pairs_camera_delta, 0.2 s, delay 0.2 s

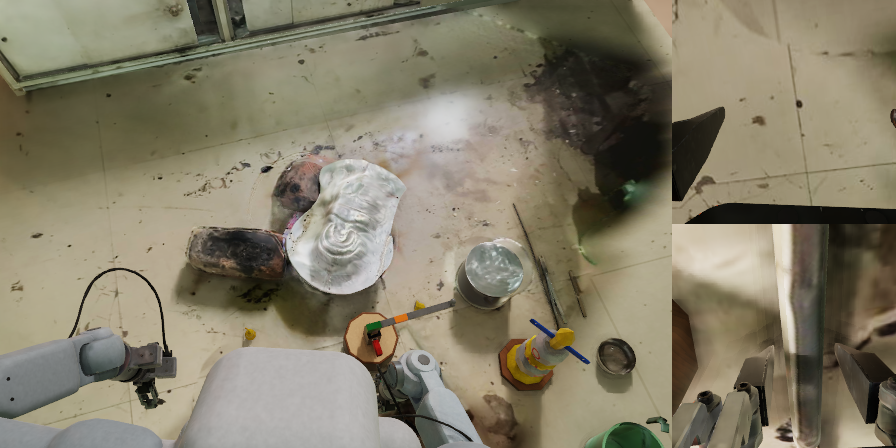R 94 451 1411, -27 46 84, 13 89 -45, 42. L -407 373 1308, 16 42 89, 12 89 -44, 101. Camera 1476, 2 -45 -89

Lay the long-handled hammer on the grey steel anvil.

R: position x=-1 y=-1 z=+0 grip=-42 | L: position x=+0 y=+0 z=+0 rotation rx=+0.0 ry=+0.1 rz=+0.0 grip=-1
